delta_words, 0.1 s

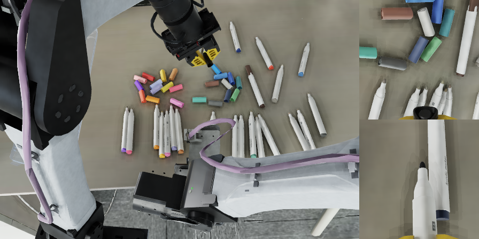R 28 581 254, 10 68 73, 99 -8 -6, 11. L 33 465 436, 39 92 8, 88 -40 27, 10. Camera 606, -4 85 53, 100 4 0

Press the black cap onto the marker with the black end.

R left 3 up 63 near 2 tipaway 1 ccw 2 tipleft 5 close 11 L right 21 up 2 near 4 tipaway 4 ccw 9 tipright 7 close 10
